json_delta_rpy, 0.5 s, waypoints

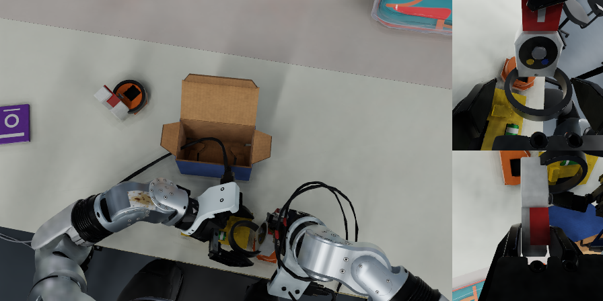R 220 -83 116, 28 29 -92, -6 96 28, 26. L 187 -40 63, -4 -86 -50, -87 -21 44, 80. Camera 115 -26 899, 24 7 -97, 28 -96 0

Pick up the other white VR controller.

{"right": {"rotation": {"roll": 0.1, "pitch": 0.2, "yaw": -0.2}, "grip": 0.18}, "left": {"position": {"x": -1.9, "y": -0.6, "z": 0.0}, "rotation": {"roll": -0.3, "pitch": 0.1, "yaw": 0.0}, "grip": 0.61}}
